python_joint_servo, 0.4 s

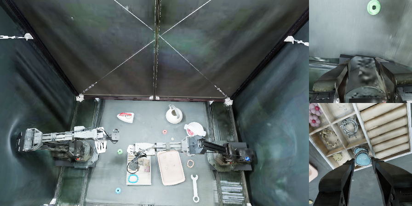R joints 0 47 -38 -1 80 -70, -5 85 44, 1 0 -100, 32 95 0, 26. L joints 12 -35 50 0 75 -2, 35 318 131, 0 0 -100, -98 -22 0, 39. Camera -221 12 1251, 44 -1 -90, 2 -100 2
right.servo_j([0.005, 0.822, -0.658, -0.010, 1.394, -1.222])
right.gripper.move(0.026)
left.servo_j([0.204, -0.611, 0.880, 0.003, 1.305, -0.035])
left.gripper.move(0.039)

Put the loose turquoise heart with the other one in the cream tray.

right.servo_j([0.003, 0.828, -0.653, -0.010, 1.391, -1.223])
right.gripper.move(0.000)
left.gripper.move(0.040)
